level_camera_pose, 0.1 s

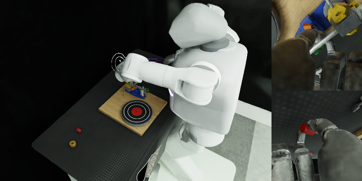R 240 1036 1228, -18 98 -8, 68 7 -73, 13, tips -39 -86 193, -37 -105 192, -21 -77 97, -3 -80 91, 17 -87 79. L 1 987 1026, -19 97 16, 55 -3 83, 10, tips -40 91 190, -39 107 190, -20 80 101, 0 82 92, 19 85 84. Camera 1086, 1 71 70, 100 -1 0
R560759557482598492568507427013t500500500i500500500m500500500r500500500l500500500 L500747507481597516555497583010t500500500i500500500m500500500r500500500l500500500

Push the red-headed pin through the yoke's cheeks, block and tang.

R560759557482598492567507426000 L500747506481597516555497583000
